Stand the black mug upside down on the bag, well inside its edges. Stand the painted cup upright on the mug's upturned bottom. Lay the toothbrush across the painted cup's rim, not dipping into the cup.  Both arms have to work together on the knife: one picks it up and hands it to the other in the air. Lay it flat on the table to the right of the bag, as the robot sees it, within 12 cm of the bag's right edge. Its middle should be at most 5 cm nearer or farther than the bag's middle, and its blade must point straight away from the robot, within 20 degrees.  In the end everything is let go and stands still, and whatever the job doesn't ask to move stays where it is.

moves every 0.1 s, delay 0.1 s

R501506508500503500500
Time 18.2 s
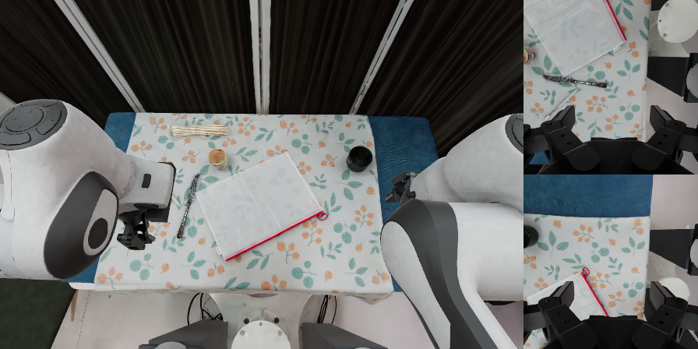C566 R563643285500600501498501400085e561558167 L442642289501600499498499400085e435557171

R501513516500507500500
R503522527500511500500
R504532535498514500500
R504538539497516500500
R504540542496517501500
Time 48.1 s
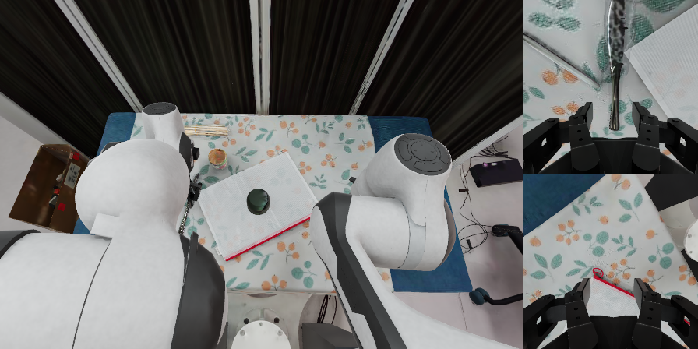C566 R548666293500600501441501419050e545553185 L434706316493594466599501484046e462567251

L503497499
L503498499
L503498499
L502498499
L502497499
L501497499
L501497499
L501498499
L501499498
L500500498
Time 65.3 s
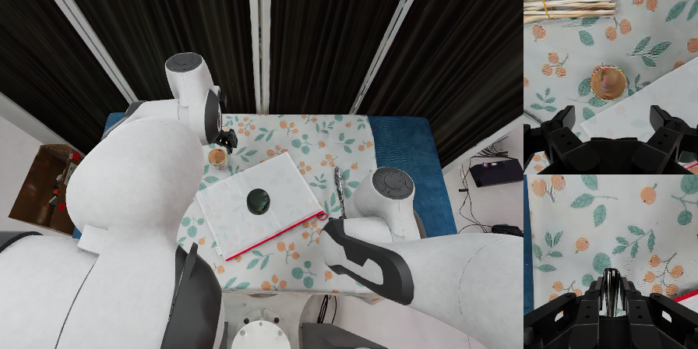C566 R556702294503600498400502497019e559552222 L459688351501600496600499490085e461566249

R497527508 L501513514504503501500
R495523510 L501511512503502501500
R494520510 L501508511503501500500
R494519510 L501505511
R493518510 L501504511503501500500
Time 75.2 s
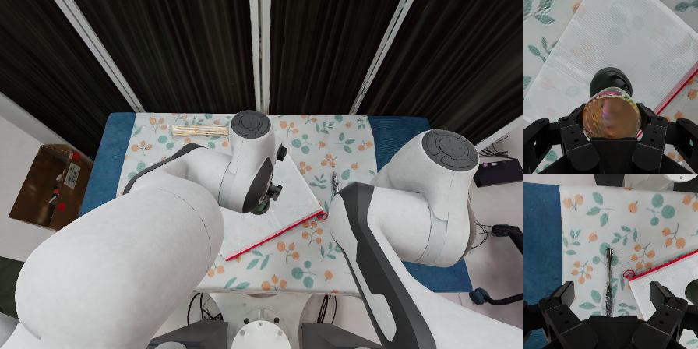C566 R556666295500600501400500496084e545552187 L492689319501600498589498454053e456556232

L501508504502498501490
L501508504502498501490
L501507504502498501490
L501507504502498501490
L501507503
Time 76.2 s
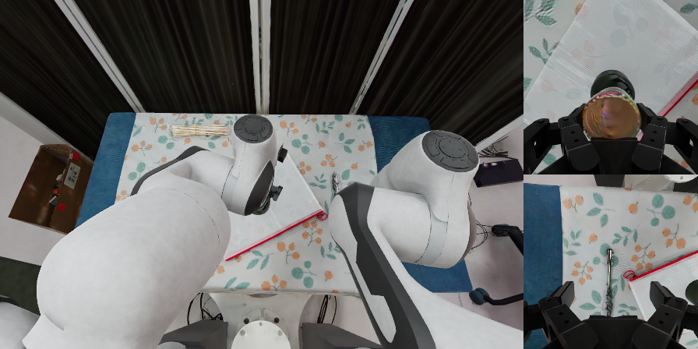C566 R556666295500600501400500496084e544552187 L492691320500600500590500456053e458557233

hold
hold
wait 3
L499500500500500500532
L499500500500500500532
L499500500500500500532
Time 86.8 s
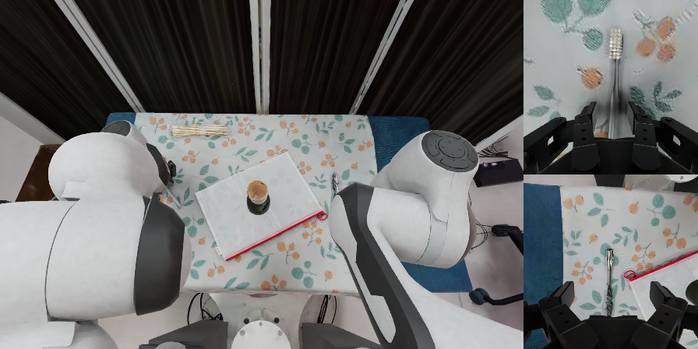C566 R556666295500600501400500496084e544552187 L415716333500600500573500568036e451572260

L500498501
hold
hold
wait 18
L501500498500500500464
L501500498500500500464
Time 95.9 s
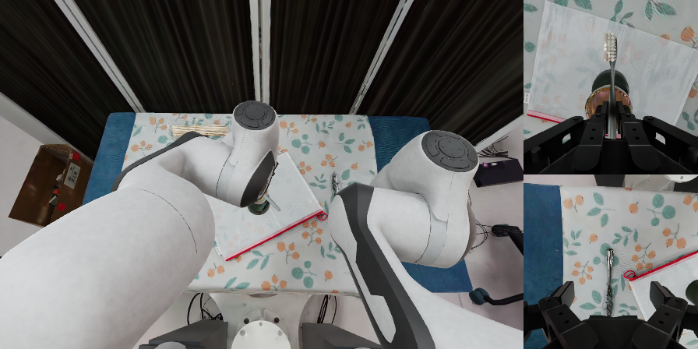C566 R556666295500600501400500496084e544552187 L492683320499600500573501569009e454555230

L500498498
L500498499
hold
hold
L500499499501500500516
L500499500501500500516
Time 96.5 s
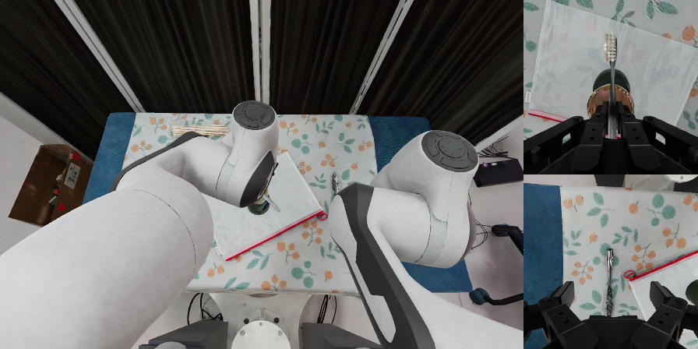C566 R556666295500600501400500496084e544552187 L492682320500600499573501569009e453555230

L500500500501500500516
L500500501501500500507
hold
hold
hold
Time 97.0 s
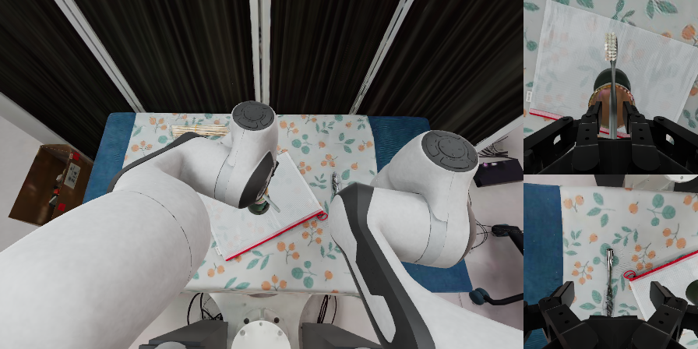C566 R556666295500600501400500496084e544552187 L492682319500600499573501568025e453554229

hold
hold
hold
hold
L500492500500500500509
L500483500500500500509
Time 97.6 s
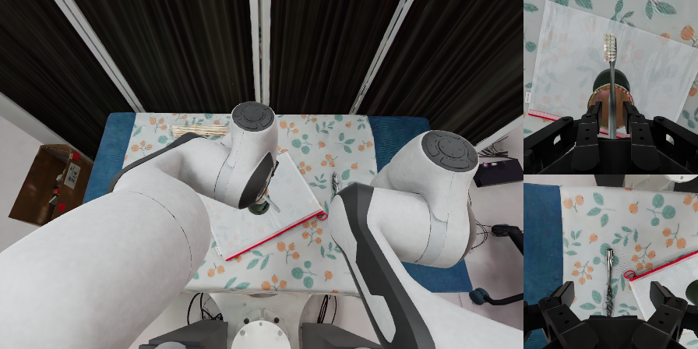C566 R556666295500600501400500496084e544552187 L492682320500600500573500568026e452554229

L497464498500500500540
L493448494499499500540
L484437487499499499540
L475433481499499499537
L469437477499499498526
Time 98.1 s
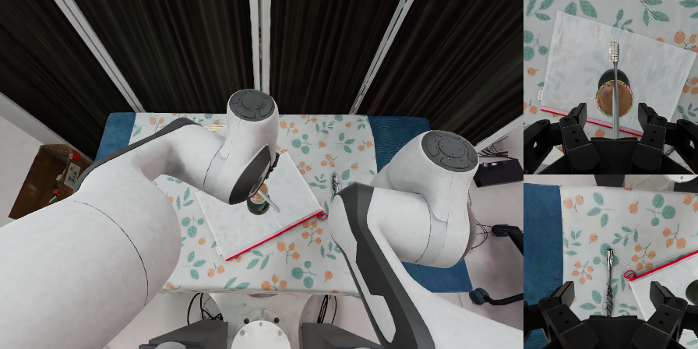C566 R556666295500600501400500496084e544552187 L490670319498600501574500568065e444552224

L467445475499499498515
L476464479
L486481485
L494494491
L498501495
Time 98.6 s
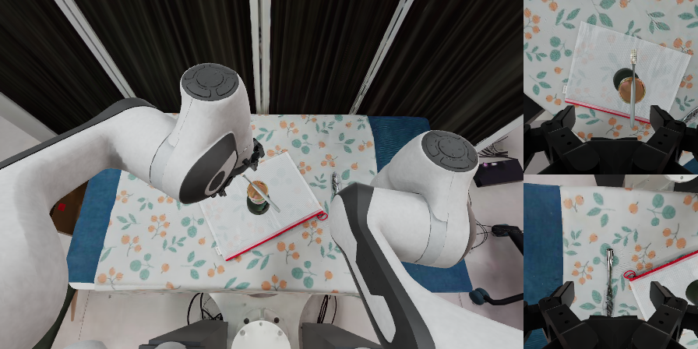C566 R556666295500600501400500496084e544552187 L481653313502600501573498568084e427550213

L499503497498499503500
hold
hold
L498500503
L498500504
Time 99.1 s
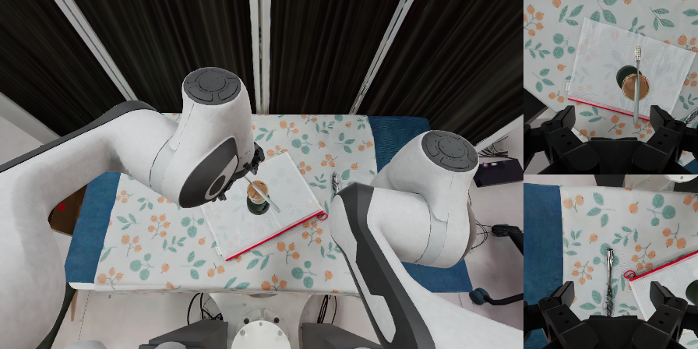C566 R556666295500600501400500496084e544552187 L481653311501600500573499568084e427550212

L499500505
L500499504
L501499503
L502499502
hold
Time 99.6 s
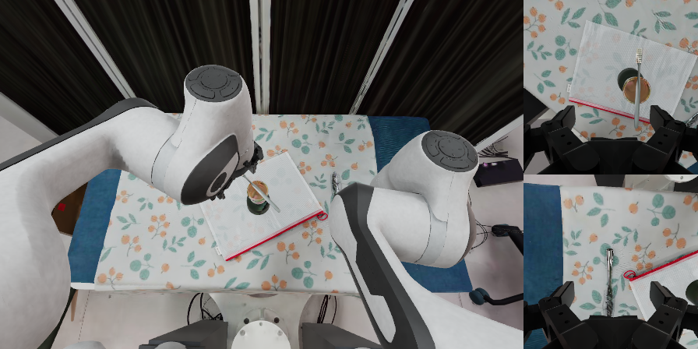C566 R556666295500600501400500496084e544552187 L481654312499600500573501569084e428550213

hold
hold
hold
hold
hold
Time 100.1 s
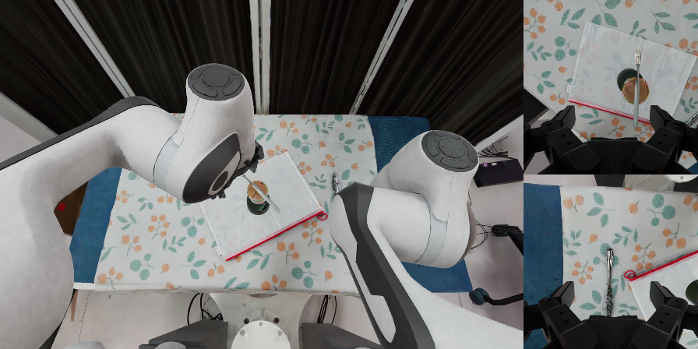C566 R556666295500600501400500496084e544552187 L481653312499600500573501569084e428550213

hold
hold
hold
hold
hold
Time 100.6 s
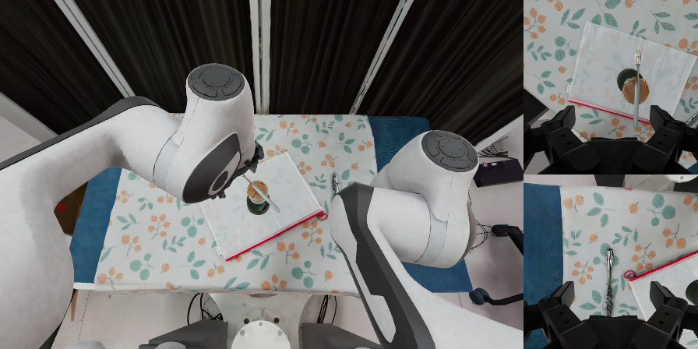C566 R556666295500600501400500496084e544552187 L481653312499600500573501569084e428550213

hold
hold
hold
hold
hold
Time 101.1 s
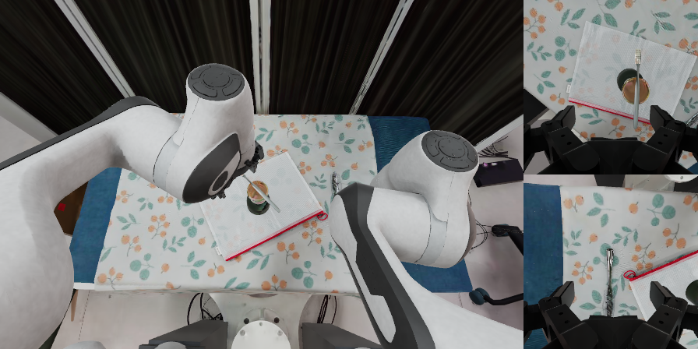C566 R556666295500600501400500496084e544552187 L481653312499600500573501569084e428550213

done
